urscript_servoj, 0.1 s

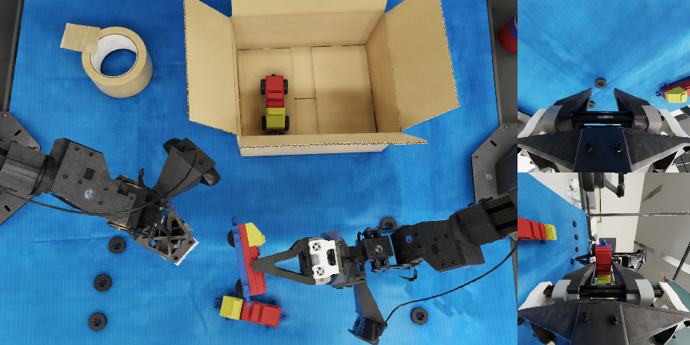R joints 25 18 44 18 -63 -99, -153 -4 149, -16 99 0, 0 0 100, 31. L joints -15 6 34 0 49 -65, -88 156 40, -1 -2 -100, -65 -76 2, 43. Camera -162 14 789, 21 -2 -98, 2 -100 2
servoj([0.4406, 0.3179, 0.7676, 0.3173, -1.0989, -1.7208]) # right
rq_move(115) # right
servoj([-0.2645, 0.1125, 0.5854, -0.0059, 0.8516, -1.1339]) # left
rq_move(61) # left

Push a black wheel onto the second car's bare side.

servoj([0.4507, 0.3401, 0.7714, 0.3130, -1.1113, -1.7102]) # right
rq_move(178) # right
servoj([-0.2634, 0.1612, 0.6197, 0.0019, 0.7849, -1.1288]) # left
rq_move(55) # left
